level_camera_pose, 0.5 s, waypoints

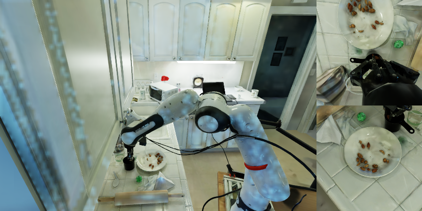R -173 716 747, 0 100 1, 9 1 -100, 20. Camera 792, 0 41 91, 100 0 0
R457679437500600501509501400020

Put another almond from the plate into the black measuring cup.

R452679438500600500475500403000
